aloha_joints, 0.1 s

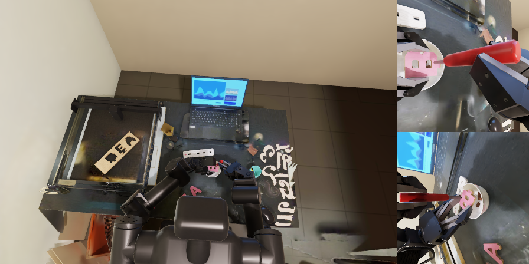R joints 7 -11 11 -135 -162 -69 -49, 403 -107 194, 53 58 -62, -68 73 10, 16. L joints -18 15 -46 -93 -18 36 -51, 408 -59 78, 14 -65 -75, -99 -11 -9, 45. Camera 55 17 1363, 41 1 -91, 8 -100 2
[-0.321, 0.265, -0.806, -1.622, -0.312, 0.635, -0.885, 0.42, 0.118, -0.193, 0.187, -2.350, -2.832, -1.199, -0.861, 0.15]

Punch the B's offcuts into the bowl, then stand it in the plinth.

[-0.362, 0.316, -0.855, -1.682, -0.374, 0.662, -0.939, 0.00, 0.127, -0.191, 0.193, -2.362, -2.822, -1.198, -0.849, 0.00]
